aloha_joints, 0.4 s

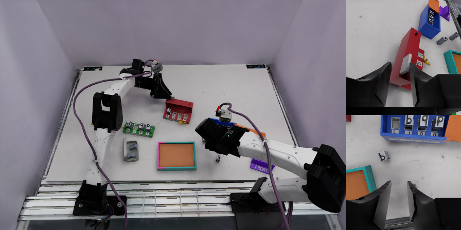R joints 49 71 44 -39 33 54, 221 -156 93, 63 -11 -77, -20 -98 -3, 29. L joints -12 152 133 -46 79 40, 489 31 92, -13 -97 -18, -91 5 41, 35. Camera -172 7 881, 56 1 -83, -2 -100 -2
[-0.210, 2.661, 2.322, -0.801, 1.373, 0.697, 0.41, 0.857, 1.245, 0.760, -0.674, 0.577, 0.950, 0.34]

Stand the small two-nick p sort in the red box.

[-0.210, 2.661, 2.322, -0.801, 1.373, 0.697, 0.42, 0.846, 1.231, 0.723, -0.850, 0.477, 1.140, 0.34]
